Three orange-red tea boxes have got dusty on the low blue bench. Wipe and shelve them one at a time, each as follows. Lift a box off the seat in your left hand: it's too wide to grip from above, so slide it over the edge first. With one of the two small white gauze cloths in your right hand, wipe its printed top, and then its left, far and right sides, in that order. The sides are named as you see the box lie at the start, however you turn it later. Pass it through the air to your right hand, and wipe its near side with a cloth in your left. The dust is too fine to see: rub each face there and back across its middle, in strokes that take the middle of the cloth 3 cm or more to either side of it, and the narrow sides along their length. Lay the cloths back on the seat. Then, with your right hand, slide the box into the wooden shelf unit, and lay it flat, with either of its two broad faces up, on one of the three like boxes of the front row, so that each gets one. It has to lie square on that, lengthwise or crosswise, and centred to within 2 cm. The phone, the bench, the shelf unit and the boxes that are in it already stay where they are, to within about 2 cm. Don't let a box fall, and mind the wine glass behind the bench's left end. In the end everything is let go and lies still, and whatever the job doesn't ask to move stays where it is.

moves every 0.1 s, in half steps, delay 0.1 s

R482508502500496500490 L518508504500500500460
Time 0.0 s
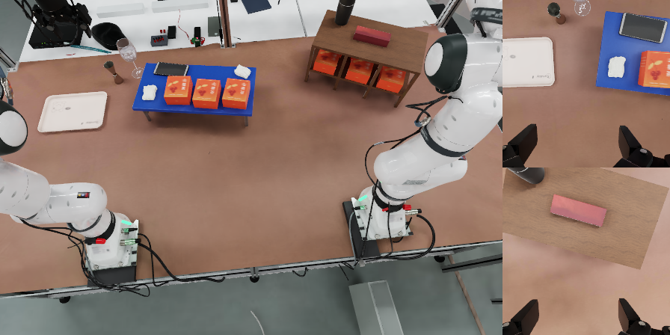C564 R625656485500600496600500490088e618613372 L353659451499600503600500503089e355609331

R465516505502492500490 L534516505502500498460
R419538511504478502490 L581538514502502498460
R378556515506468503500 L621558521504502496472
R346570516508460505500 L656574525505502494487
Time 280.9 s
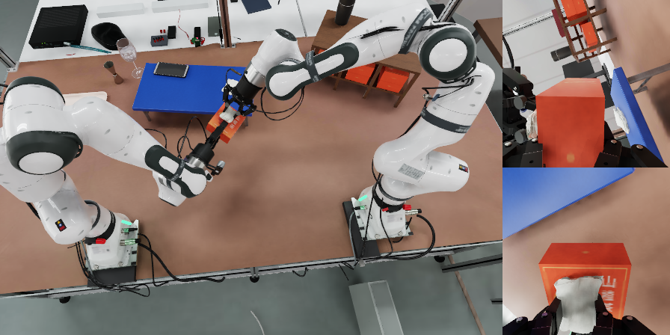C564 R473720415447582480579539453037e613624393 L467727412550503587469594515050e385617339

R565534472505498494490 L489496513
R542524484504498496490 L493498507
R525514494 L496498502
R514510497e493482471
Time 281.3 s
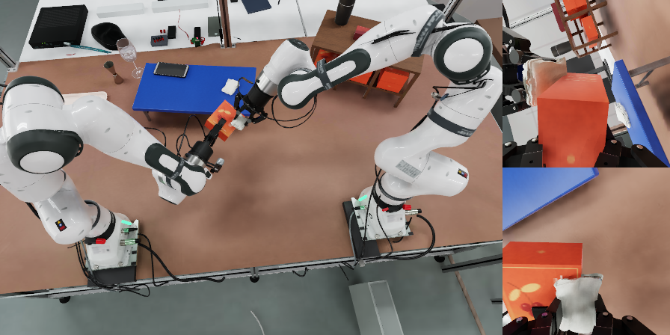C564 R482724410448583480579539453037e618623391 L465727414548502588468594516050e385617339

R512508499e490482473
R512506501504500496490
R512506501507500495490 L502500496
R512506503507500495490 L502500496
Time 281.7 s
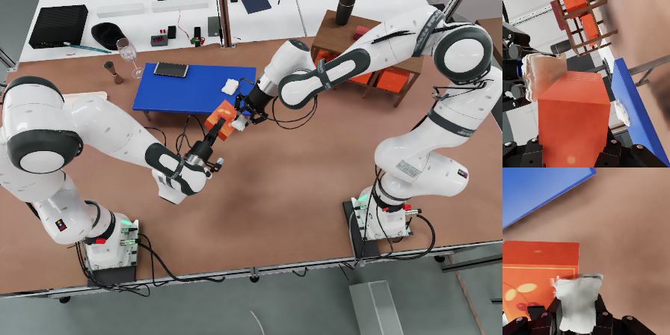C564 R482724410447582479579539453037e618622391 L465727415547501588468594515050e385617339

R512506503506500497490 L502500496
R512504503506500497490 L502500496
R512504503506500497490 L502500496
R512504505506500497490
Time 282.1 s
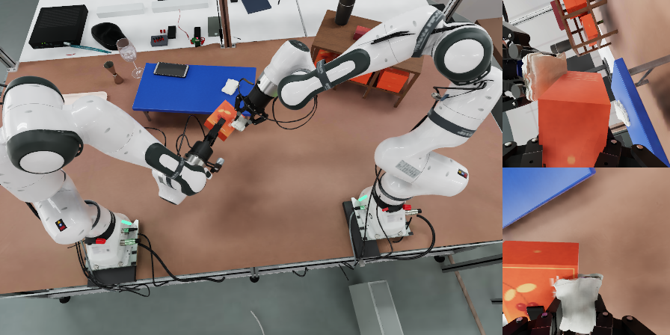C564 R482724410448583479579538453037e618622390 L465727415547502588468594515050e385617339

R510504505506500497490
R510504505506500497490
R510504505506500497490
R506502505506506499490
R502500504506510501490
R483494512506516503490
R466486521506520505490
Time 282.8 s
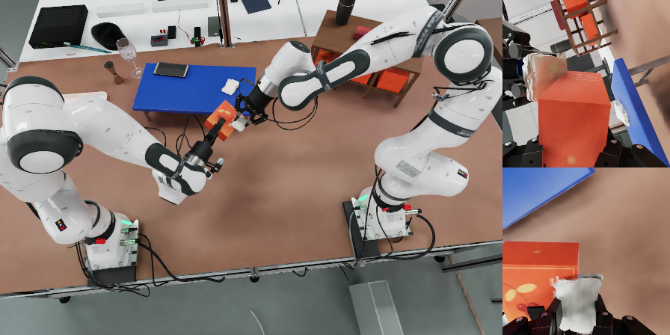C564 R482724410446582480578539451037e618622390 L465727415547502588469594515050e385617339

R442476537504518502490 L504500496
R419466553506512501490 L507500493
R402450565506508501490 L513498489
R391434572506504503490 L524496482500508500490
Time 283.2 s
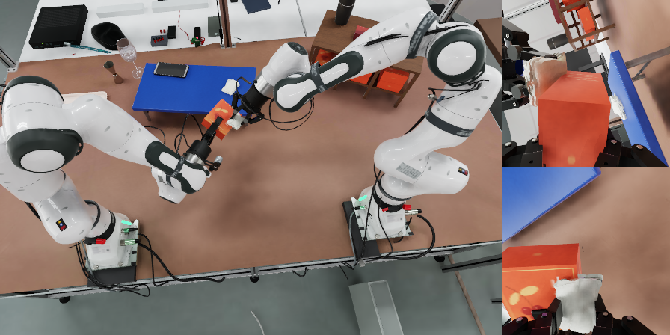C564 R477725413445582483575539446037e613622390 L461727417544502590468594513050e385617339

R393426572506504505490 L537494471502512500490
R399426569506502505490 L543494466502514500490
R425442553 L543496466502514502490
R446458541 L541500468502512504490
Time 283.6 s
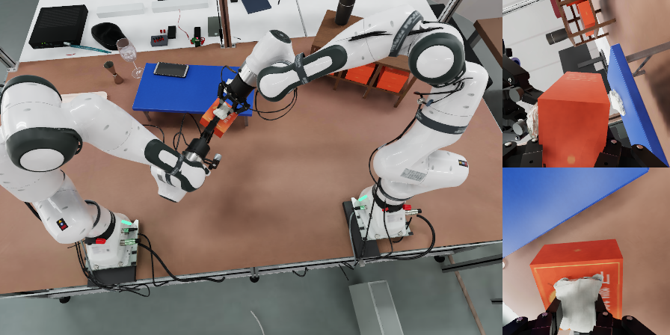C564 R465718421445582486574540446037e604624391 L460726418542502591470595512050e384616340

R465472529 L537504467502512504490
R476480522 L533508469501512506490
R480484518 L531510471501512506490
R480486516 L529510471501512506490
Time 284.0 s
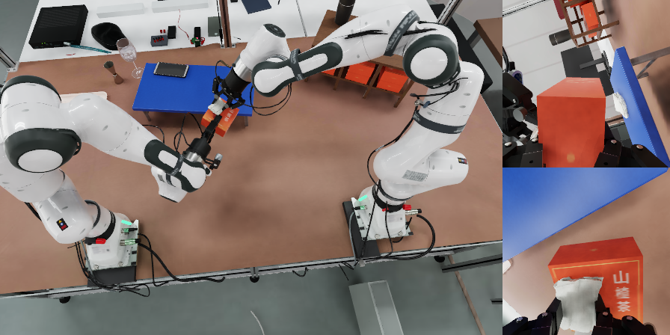C564 R461716423445582487574541446037e601624391 L462725418543501590471595513050e384616339

R480486516 L529510471501510506490
R480486516 L529510471501510508490
R482486516 L529510473501510508490
R482486518 L529510473501510508490
R474484520500496502490 L529510473501510508490
R468480521500492500490 L527510472501510508490
R456478524500486500490 L527510472501510508490
R447476525498482500490 L527512472501510508490
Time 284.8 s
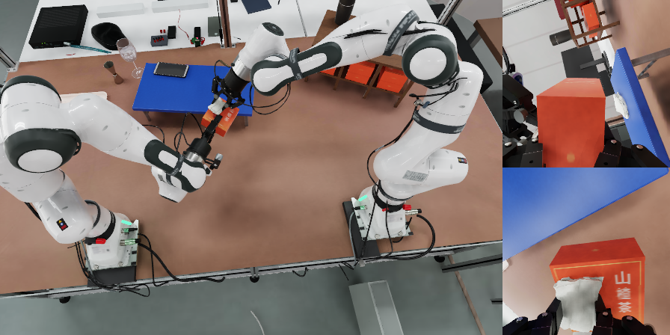C564 R461715423447584486576540448037e601625391 L462725418543501590472595513050e384616339

R450478521498484502490 L525514472501510508490
R456482520498488504490 L522514476501510508490
R464488517497492506490 L516514483501508508490
R470492515499492506490 L511514489501506508490
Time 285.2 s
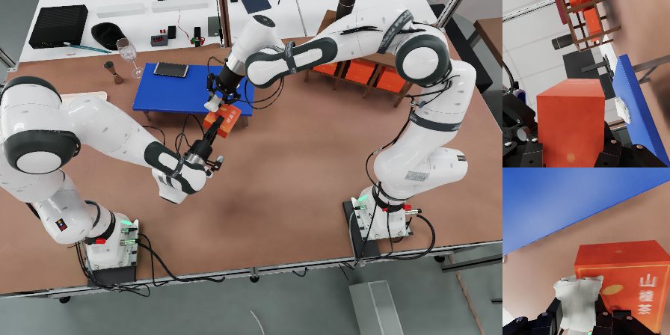C564 R458713424450585483579537451037e598627393 L464725415545501589472595513050e384616338

R474494516499494506490 L509514491501506508490
R476494516499494506490 L509514491501506508490
R476492516499494506490 L509512491501506508490
R476492516499494506490 L509512491501506508490
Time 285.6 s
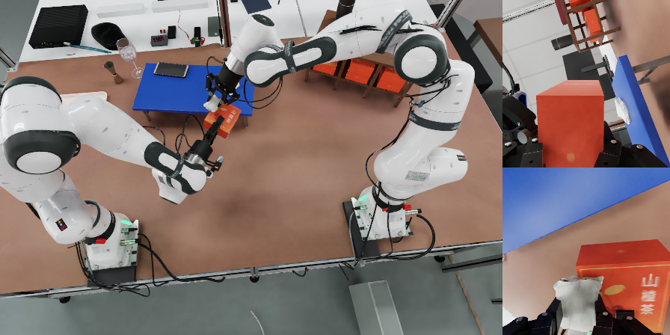C564 R457713424450585482579537452037e598627394 L464725415545501589472595513050e384616338

R476492516499494506490 L509512491501506508490
R476492516501494506490 L509512493501506508490
R476492516501494506490 L504510496501504506490
R476492516501494506490 L502508498501502506490
R476492516501494506490 L502508498501502506490
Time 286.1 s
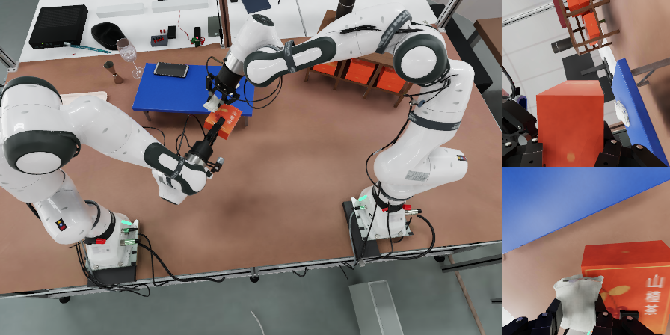C564 R457714424450585482579537452037e598628394 L465726414547502589471595513050e384616338

R478492516501494506490 L502508498
R478492516501494506490 L502508500
R478490518501496506490 L502506500
R484482521501496506490 L502506500
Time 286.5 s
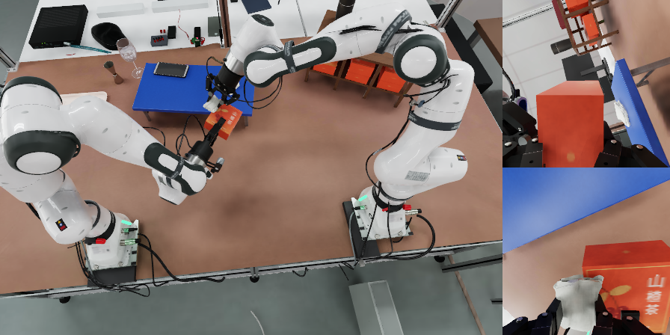C564 R457714424450585482580537452037e598628394 L465726414547502588470594514050e384616338

R488472523501496506490 L500506500
R502454524500494504490 L504506498
R516440524500494502490 L504508498502502504490
R547438494497492486490 L528512484506502519490
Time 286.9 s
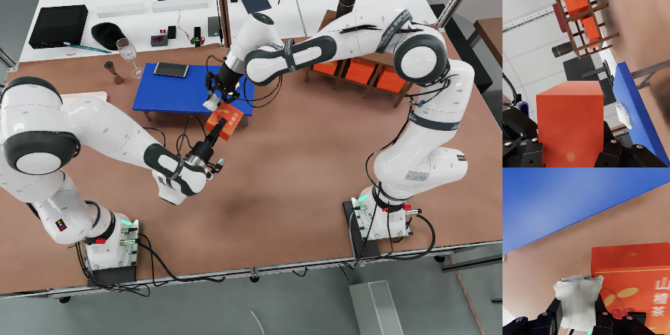C564 R457712425450585482580537452037e598627394 L467725413549502587469594516050e385616338

R572440462495492469490 L544518476507500533490
R600450421493490447490 L574528459512500549490
R615456390492492433490 L598538445512498561490
R620468373493492425490 L610546438514496570490
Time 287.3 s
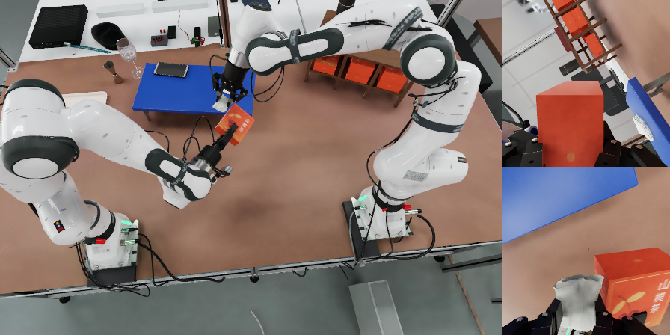C564 R469710419468591475587518455037e600624390 L479723405555502583454584528050e386616336

R619480368495492421490 L618556437513496574490
R610496380495492425490 L613564446510496569490
R600508393496494431490 L604570457508494565490
R571506430496496451490e464510497 L570570482501490550490
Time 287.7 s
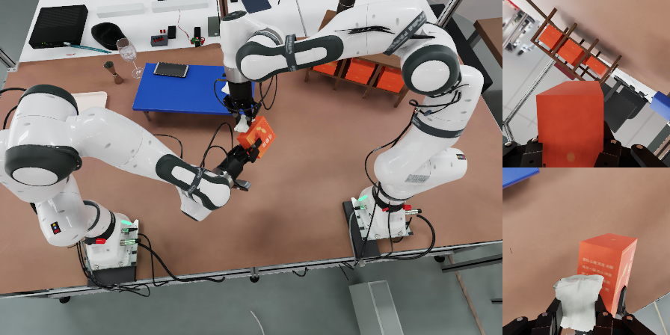C564 R489710396510595469589478460037e596621382 L499722390558509581430558543050e391618333

R544502460497496468490 L542570500497488536490
R517494488497498486490 L510566519492486521490
R502490500499500494490 L491560529491484511490
R494492501 L481554532487484507490
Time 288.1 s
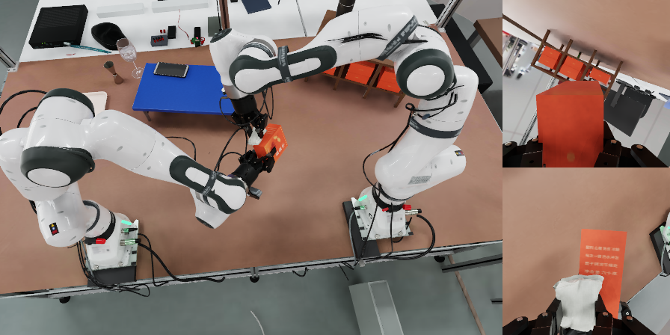C564 R498713388527591468584461461037e592621381 L510724384557514581423542547050e396621334

R492498499 L477550532487484505490
R493504493 L475548532487484505490
R495510489 L475548532488484503490
R495518487 L479544528488486503490
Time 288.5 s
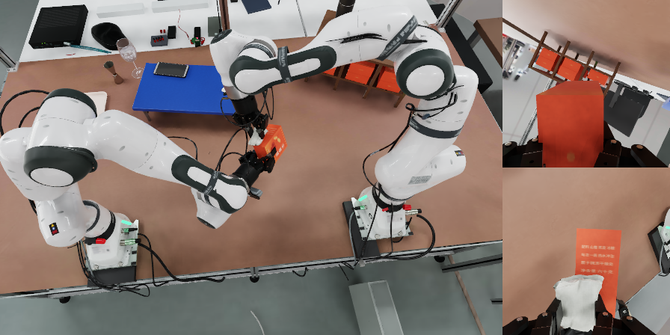C564 R499713387528590468583460461037e592621381 L509726385556516582421542545050e397622335

R493524485 L486532525492490501490
R493524485 L492518517494494499490
R493520487 L497504508
R491510491 L500494500
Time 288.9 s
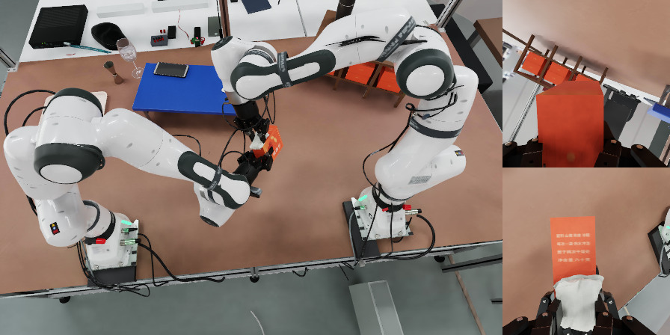C564 R500717386529590468583459462037e592621381 L507732388551520584418542540050e399624337

R491504493 L498486498
R490500495 L498482500
R490500495 L498482500
R490500495 L498482500
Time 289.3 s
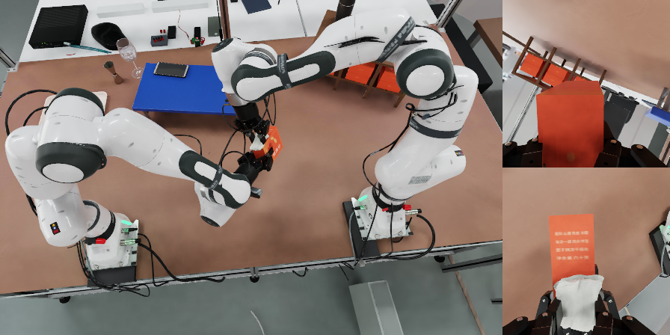C564 R500718385529590468583460462037e592621381 L507733388551521583418542539050e399624337

R490500495 L498484500
R492500495 L498484500
R494500495 L498484500
L498488500
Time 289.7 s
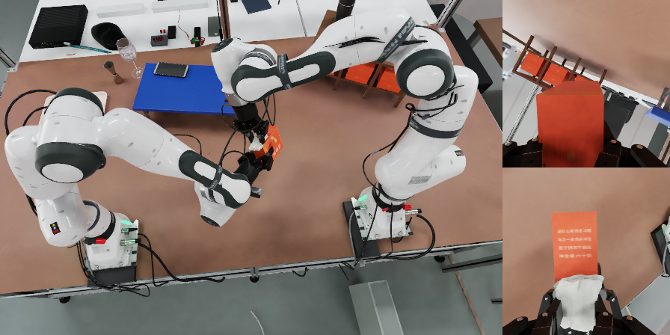C564 R499718385528590468583461462037e592621381 L507732388551521584419543539050e399624337

L496490500
L496490500
L496492500
R505504509 L496492500
R510508519 L498492500
R526514547 L498492500
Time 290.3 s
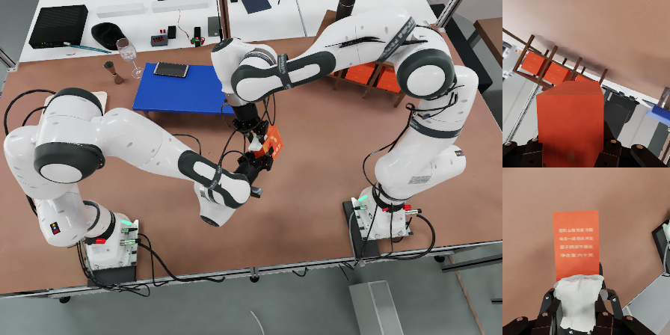C564 R499718385527591468584461461037e593621381 L507732388551521584419543539050e399623337

R542522572500500496490 L498492498
R559528596 L500494496
R574536611501496494490 L501496492
R580540616501494494490 L501496492
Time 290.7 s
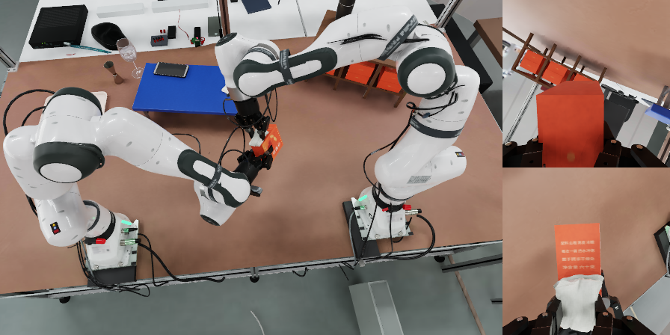C564 R500718391525591467583462459037e594621382 L507731389550520584419544538050e399623337

R581540606501494494490 L501498492
R563534576501492494490 L499500494
R548528551501492494490 L498502496
R533520529501492494490 L498504498
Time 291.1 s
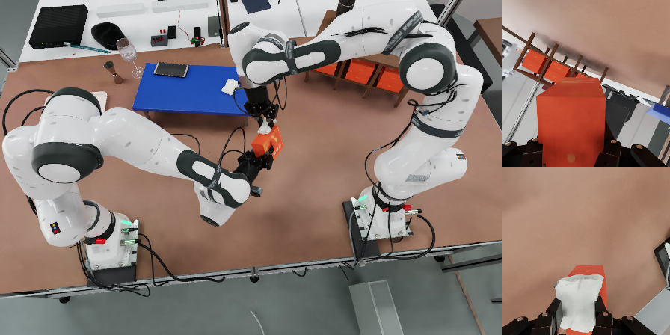C564 R508721404525591467583462459037e597622384 L507730388551520584419544539050e398623337

R524516518500492496490 L498504500
R521512516500492496490 L500506502
R519510516500492496490 L502506502
R519510516500492496490 L502508504
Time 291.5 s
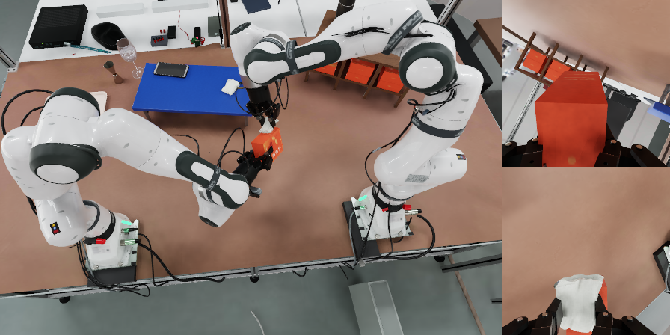C564 R510722405526591467582461459037e597622385 L507730388551520584419543539050e398623336

R517510516500492496490 L502508504
R517510516500492496490 L502508504
R515508511498494498490 L502508502
R511506507 L502508502
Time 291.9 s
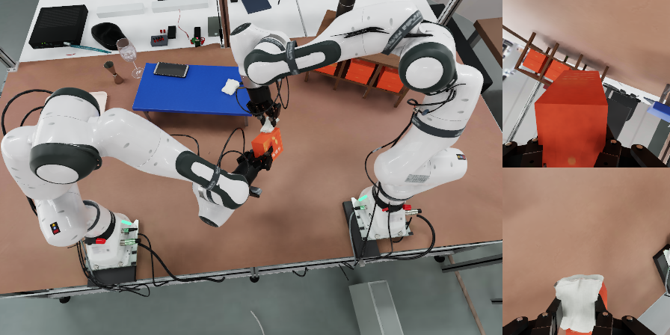C564 R510723407527591468583461460037e597622385 L507730388551519584419543540050e398623336

R511506507 L502508502
R510504505 L502508502
R508502503 L502508502
R506502503 L502508500
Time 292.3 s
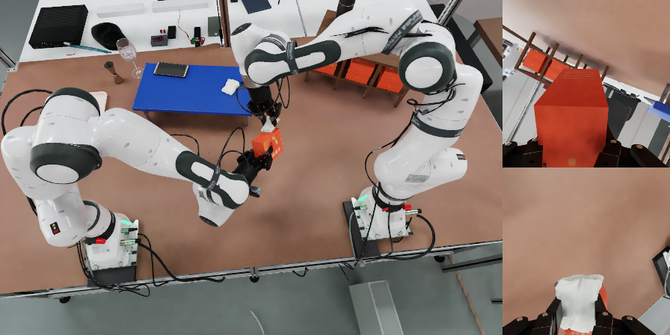C564 R511724407527591468583461461037e597622385 L506730388551519584419543540050e398623336

R506500501 L502508500
R506500501 L502506500
R504498498 L504506500
R502496498 L504504500
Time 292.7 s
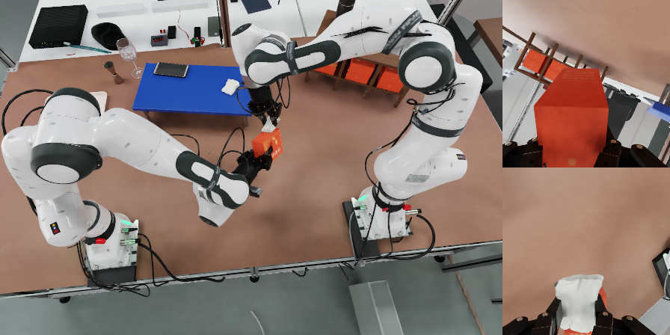C564 R511724408528591468583461461037e597622386 L506730388551519584419543540050e398623336

R500496498 L504504500
R500496498 L504504500
R498496498 L504504500
R498496500 L502504502
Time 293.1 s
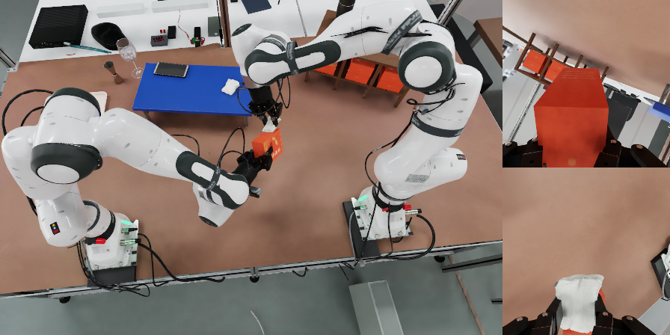C564 R512724408529590468583460462037e597622386 L506730388551520584419543540050e398623336

R496496500 L502504502
R496496500 L502504502
R496496500 L502504502
R496496500 L502502502
R496502496494506503490
R499508492487510507490
R501516484477518514490
R506526476468526519490
R504526480472524520490
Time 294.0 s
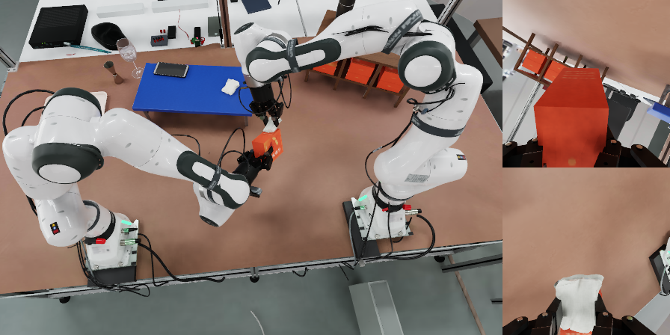C564 R513725407526589462583459461037e598622386 L507731388551520584419543540050e399623337

R502524482479518514490
R499518484489510509490 L500496500
R496514484495506508490 L500494502
R493512485497506506490 L498492502
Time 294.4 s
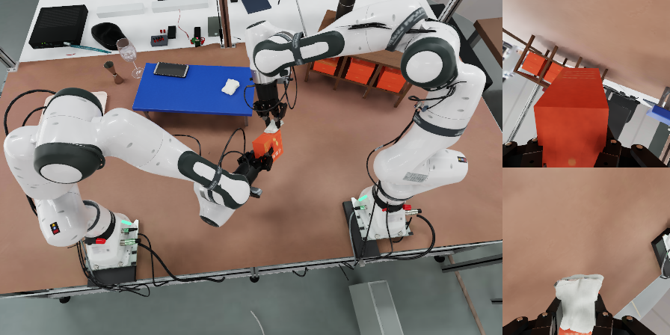C564 R514727406519586452582459459037e601623388 L507732388551521583419543539050e399623337

R493510485497506506490 L500490502
R493510485497506506490 L500490502
R493510485497506506490 L500490502
R493510485497506506490 L498490502
R494510483497506506490 L498490502
R486504475497506506490 L498490500
R481500468497506506490 L498490500
R463488444497506506490 L498492500
R447478423497508508490 L498492502
R433468403497508506490 L498492502
R427464397500510504490 L498492504
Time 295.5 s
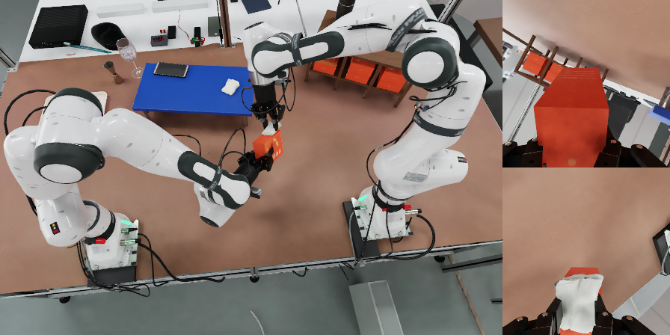C564 R511725402518585451583460461037e601622388 L507732388552521583419543540050e399623337

R423462394500510502490 L495492506
R423462394500510502490 L495492506
R434468408500508502490 L495492508
R443474418498508502490 L495492508
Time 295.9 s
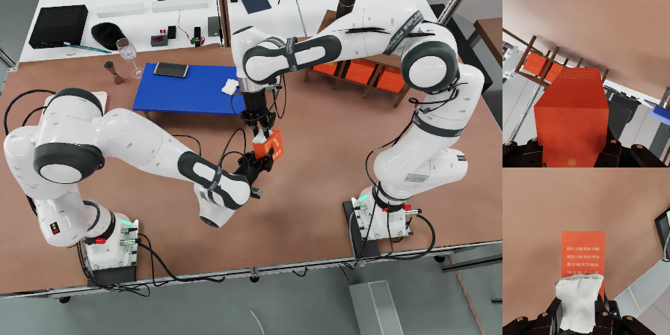C564 R502719390517586452583461460037e598622385 L507732387552520583419543540050e399623337

R461482440498510502490 L495494506
R474490459498510504490 L495496506
R483494470496510504490 L495496506
R486496477496510504490 L495498506
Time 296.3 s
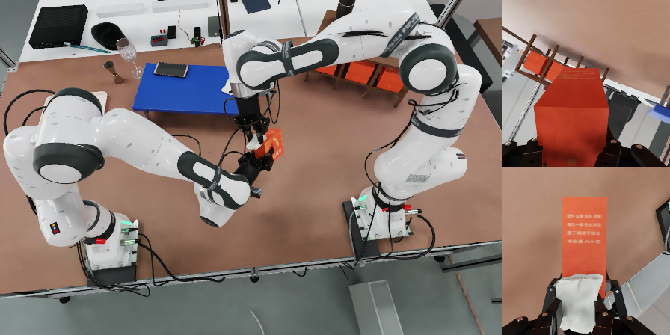C564 R498717384517586452583461460037e596622384 L507731388552520583419543540050e399623337

R486496477498510502490 L495498506
R488498479498510502490 L496500504
R488498479498510502490 L496500504
R488498479498510502490 L496500504
R490498479498510502490 L496500502
R490498477498510502490 L496500502
R490500477498510502490 L496500502
R494498481498510502490 L496500502
R497498484498510502490 L496500502
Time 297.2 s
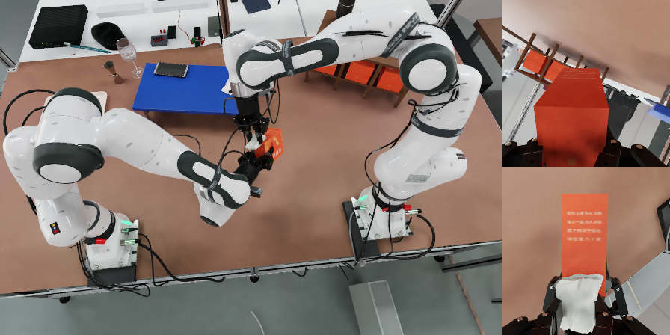C564 R497716384517586452583462460037e596622384 L507731388551520584419543540050e399623337

R512504501498510502490 L496502502
R527512517498510502490 L496502500
R547526538500508502490 L496502500
R565542558500506502490 L498504496
R580554574502506500490 L499504492
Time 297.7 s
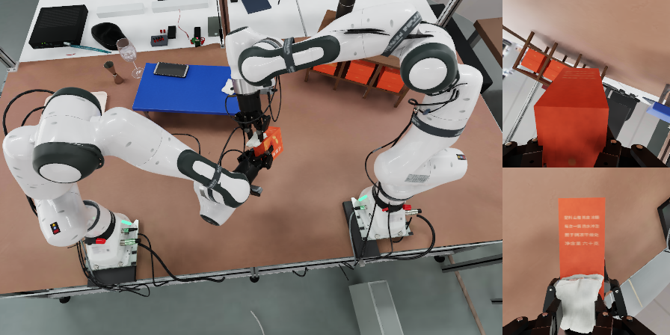C564 R498717387515585450583462460037e597622384 L507730390551520584419543539050e399623337

R587562580504506498490 L501502488
R589564583506506499490 L501500488
R585566582506504499490 L501498490
R570556567508502497490 L501498492
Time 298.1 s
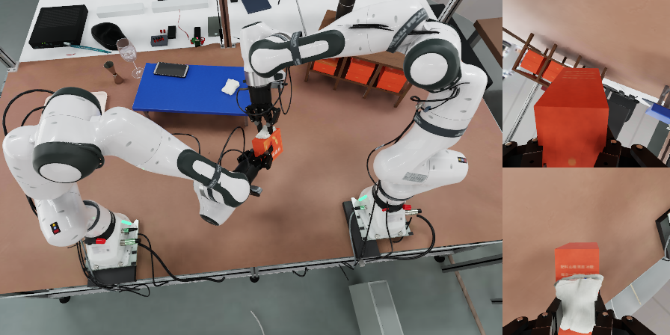C564 R508722398513584447583461459037e601622387 L507731389551520584419543539050e398623337

R554546549510502497490 L501496494
R534534527510502499490 L500496496
R521526514508500499490 L500496498
R517524512508500499490
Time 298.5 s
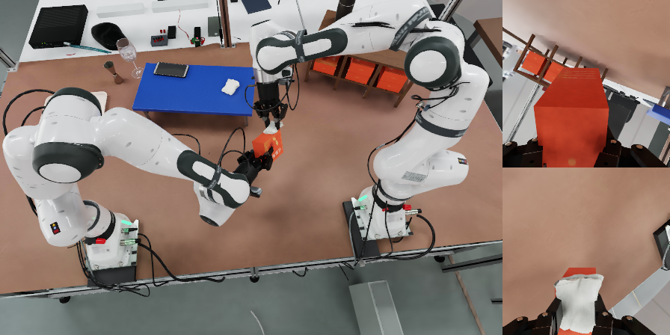C564 R514725404514584448582461459037e603622388 L507731388551521583419543539050e399623337

R517522512508500499490 L500496500
R515522509508502501490 L500496500
R515522509508502501490
R515522509508502501490
R515522509508502501490
R508518501508502501490
R501514492508502501490
R485504470508502501490
